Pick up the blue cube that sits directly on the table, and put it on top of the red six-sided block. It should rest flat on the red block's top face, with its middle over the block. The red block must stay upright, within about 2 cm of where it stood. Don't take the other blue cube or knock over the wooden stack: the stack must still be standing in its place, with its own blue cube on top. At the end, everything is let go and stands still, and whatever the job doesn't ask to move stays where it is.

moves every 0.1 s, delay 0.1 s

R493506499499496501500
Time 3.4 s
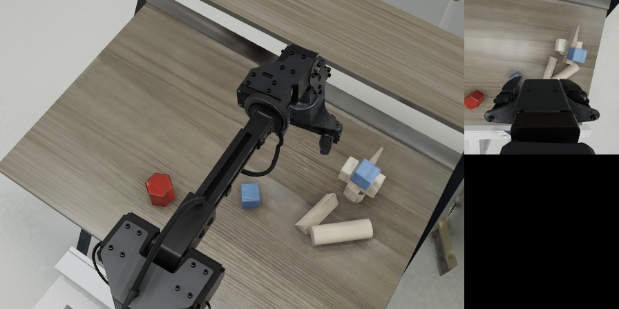C562 R525672350512599499411511544056

R486508496500494502500
R473521495499487504500
R462530495499481505500
R462536495499479507500
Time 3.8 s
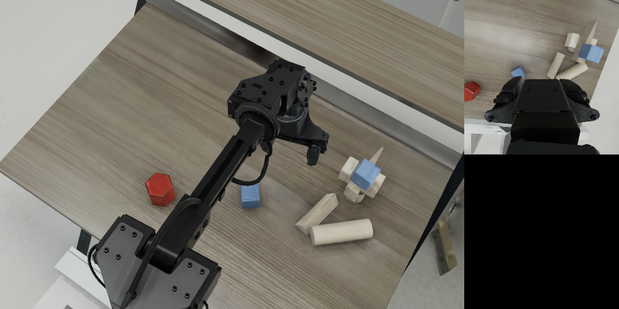C562 R517683348507600494404509527056

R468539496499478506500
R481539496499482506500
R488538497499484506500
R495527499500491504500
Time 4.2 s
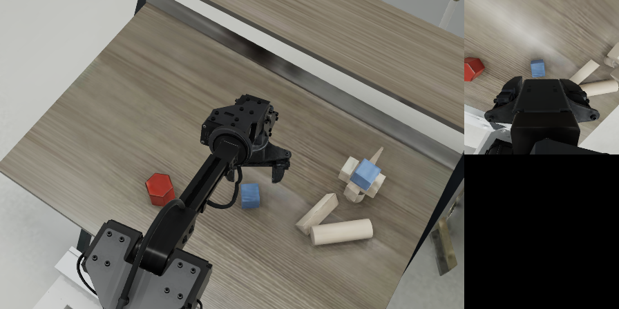C562 R508697347503600496400502495056

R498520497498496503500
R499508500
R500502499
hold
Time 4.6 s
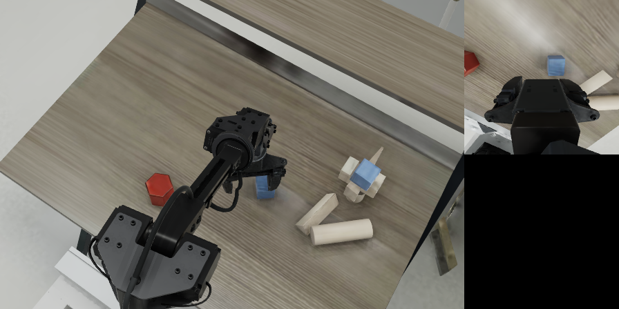C562 R507702346501600493401500490056

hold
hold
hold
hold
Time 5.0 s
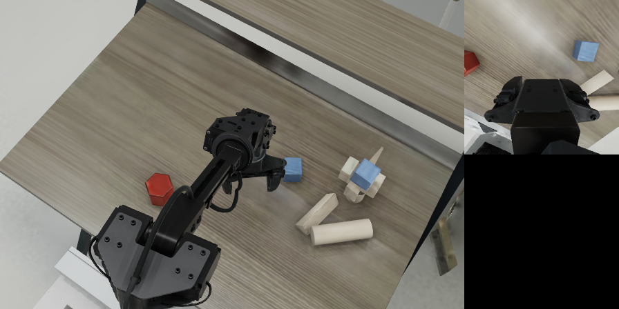C562 R507702346500600493400500490056

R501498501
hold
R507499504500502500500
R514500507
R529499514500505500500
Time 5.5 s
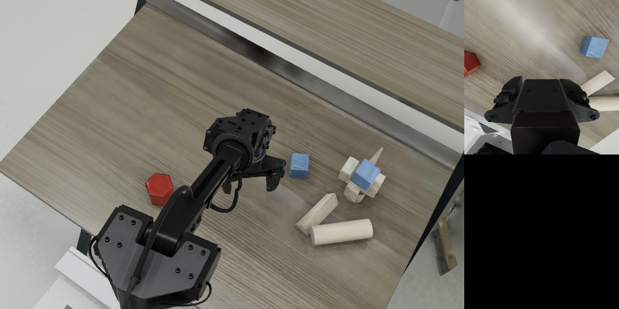C562 R507702348500600494400500491056

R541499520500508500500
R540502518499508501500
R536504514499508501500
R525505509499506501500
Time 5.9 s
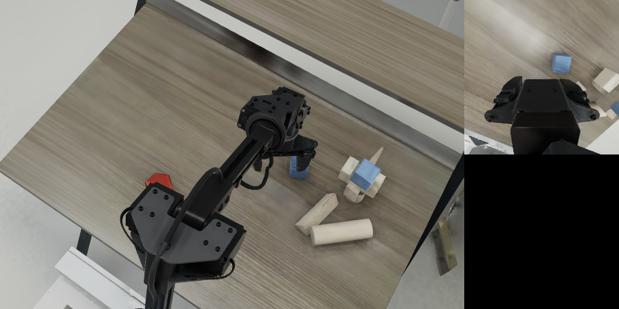C562 R521702356500600496400500500056

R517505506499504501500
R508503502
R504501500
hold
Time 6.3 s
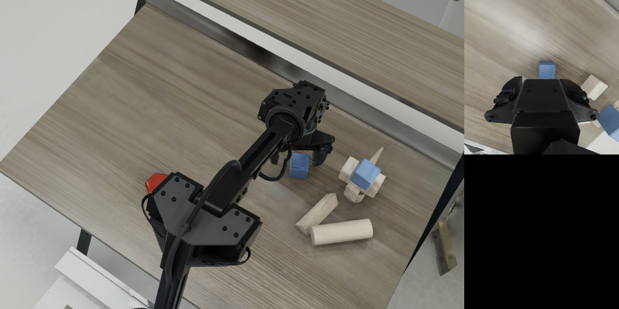C562 R525703358500600495400500503056

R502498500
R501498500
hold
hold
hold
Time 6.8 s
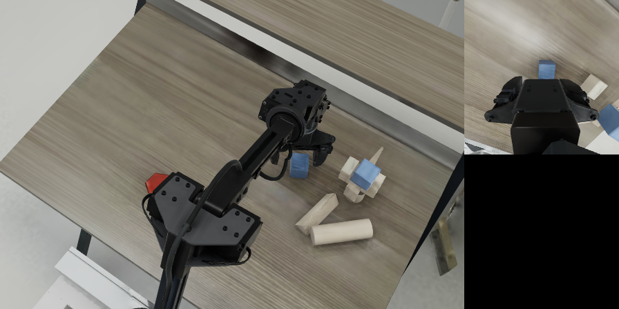C562 R525703358499600495400500503056

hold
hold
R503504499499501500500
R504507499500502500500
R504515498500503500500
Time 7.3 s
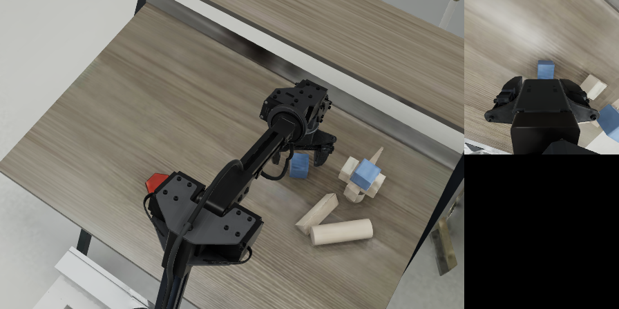C562 R525704358499600494400499504056

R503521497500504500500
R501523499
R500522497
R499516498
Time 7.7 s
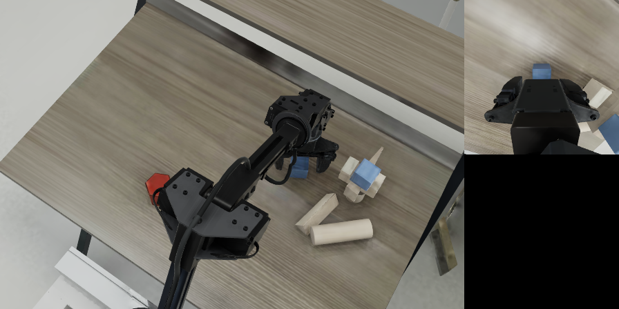C562 R527710358499600495400500506056

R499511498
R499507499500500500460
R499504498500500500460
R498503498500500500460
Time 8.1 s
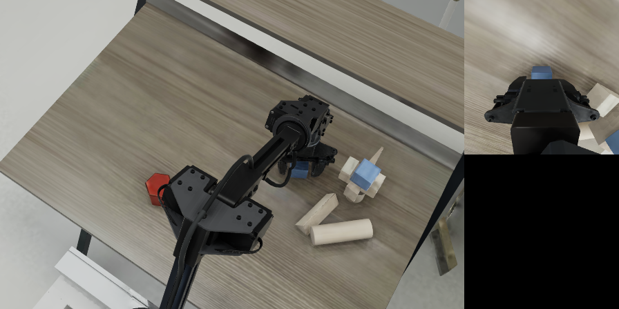C562 R527712358499600494400499506027

R499503499500500500474
R499503499500500500474
R500502499500501499474
R499502499
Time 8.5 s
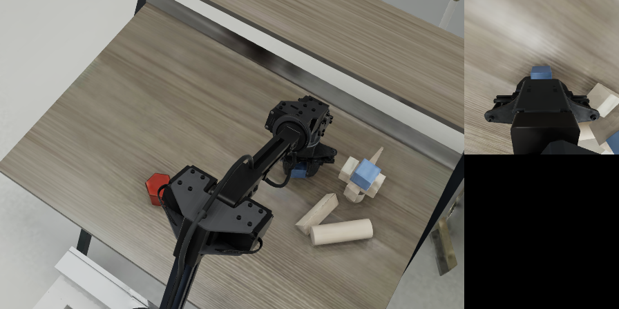C562 R527712358499600495400499507027

R499502499
R499502499
hold
hold
R498492499
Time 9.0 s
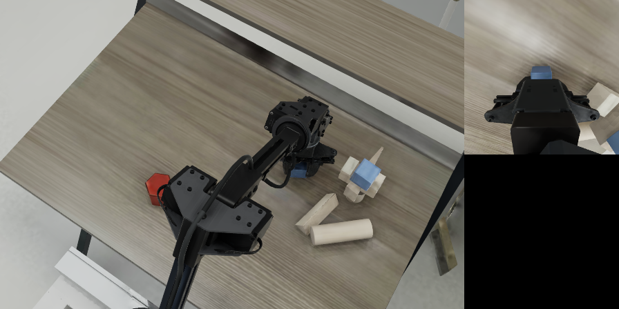C562 R527712358499600495400500507027

R497484499
R487468498
R477457496
R466455496
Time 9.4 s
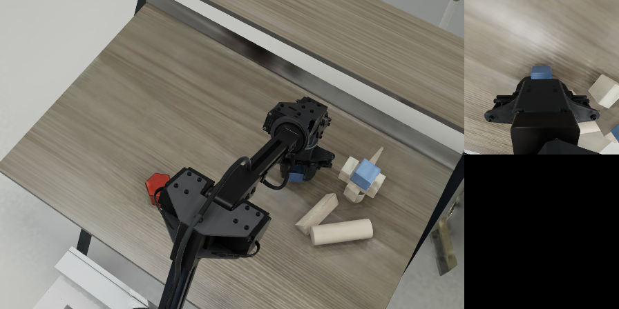C562 R524707355497600492401498511027

R455461498502497499490
R448472496501496499490
R446477496502497499490
R444483495502497499490
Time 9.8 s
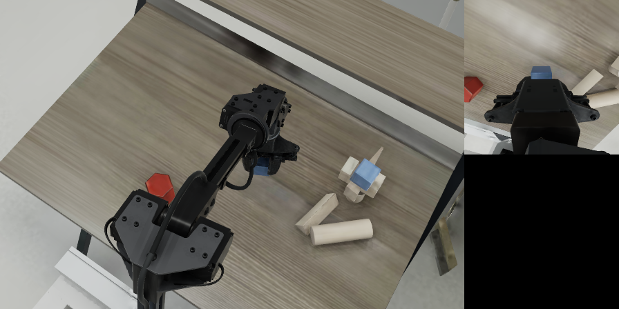C562 R506698352497600492401498512027

R444486495502496499490
R443492494501496499490
R443496495502496499490
R450501496503495500490
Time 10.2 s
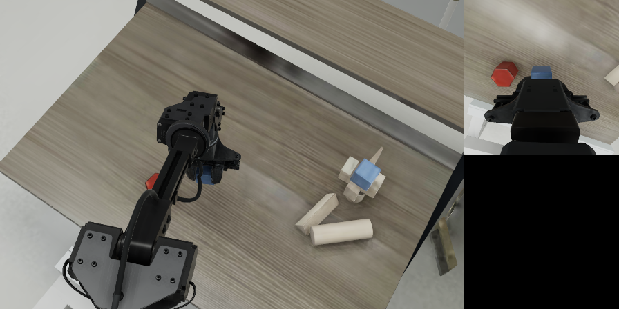C562 R486697347498600490401499513027

R455504496502495500490
R471505498502496499490
R484505501502496499490
R494502502
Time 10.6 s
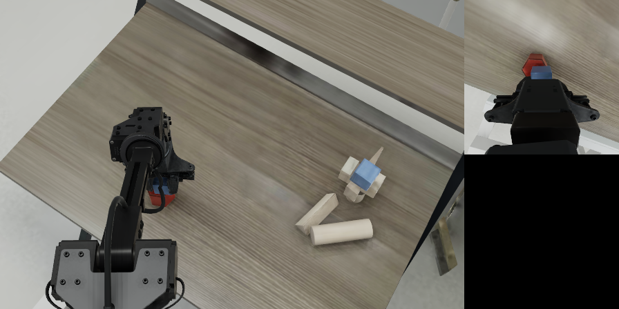C562 R474701345498600492400499510027

R498499502
R499496502
R499496502
R500496502
R500496502
R499497501
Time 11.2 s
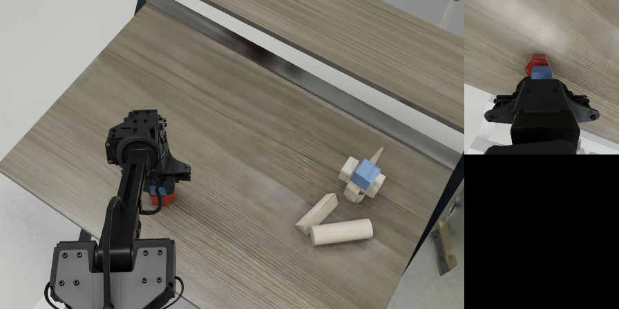C562 R474701345499600492400499509027

R500498501
R500498501
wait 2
R499502502
R498505503
R497506504
